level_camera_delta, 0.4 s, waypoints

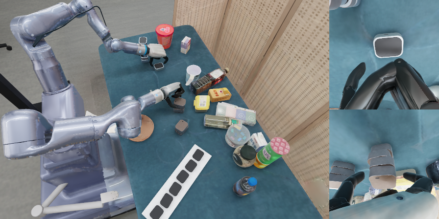R 67 833 574, 46 87 -19, 39 0 92, 69, tips 7 84 131, -2 141 145, -13 80 91, -31 83 85, -46 81 73. L -39 849 855, 4 99 -14, 96 0 29, 67, tips 15 86 127, 30 142 139, 33 73 86, 42 80 64, 58 79 56. Camera 907, 0 85 53, 100 0 0

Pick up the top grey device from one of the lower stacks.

R500503500500500500457t501508491i499489499 L498482442490524495507t500501500i500499500
